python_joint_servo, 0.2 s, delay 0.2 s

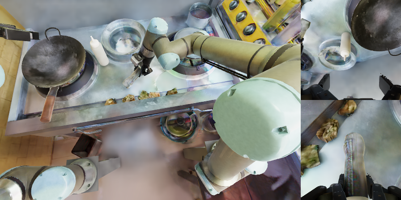R joints 108 -68 102 -130 -71 72, 508 25 97, -2 34 -94, 79 58 19, 41. L joints 83 -109 111 -133 -104 16, 498 380 427, 60 -30 -74, 45 89 0, 88. Camera 74 12 774, 35 -5 -94, -13 -99 0
right.servo_j([1.881, -1.183, 1.787, -2.269, -1.240, 1.250])
right.gripper.move(0.041)
left.servo_j([1.451, -1.911, 1.943, -2.313, -1.814, 0.279])
left.gripper.move(0.088)

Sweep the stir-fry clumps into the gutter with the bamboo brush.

right.servo_j([1.819, -1.125, 1.785, -2.236, -1.079, 1.274])
right.gripper.move(0.001)
